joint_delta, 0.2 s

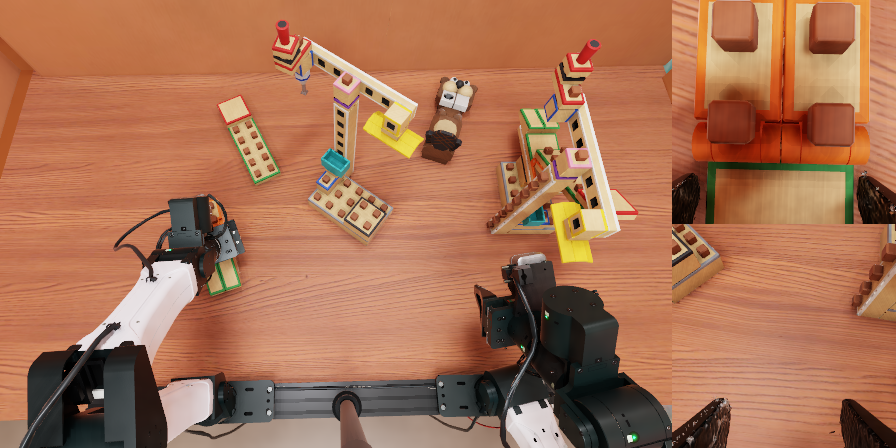R joints 12 24 39 -62 2 2, 164 -222 186, 68 9 -73, 14 -99 1, 49. L joints 2 84 35 -14 -7 -14, 305 283 31, 44 15 -88, 32 -95 0, 79. Camera 60 34 796, 34 -1 -94, -3 -100 0

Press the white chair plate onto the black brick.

R501500500500500498501 L511527502531510519501
